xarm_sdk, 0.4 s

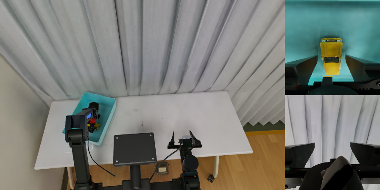R 246 -250 272, 100 -3 -6, 2 100 -5, 84. L 424 304 22, 9 26 -96, -96 29 -1, 63. Camera -81 -19 1134, 56 -3 -83, -5 -100 0
right.set_servo_cartesian([246.2, -249.5, 271.9, -136.3, 85.5, -137.7])
right.set_gripper_position(850)
left.set_servo_cartesian([423.5, 304.5, 21.6, -179.3, 16.2, -106.9])
left.set_gripper_position(638)

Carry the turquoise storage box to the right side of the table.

left.set_servo_cartesian([424.1, 304.6, 36.4, -179.1, 16.2, -106.7])
left.set_gripper_position(641)
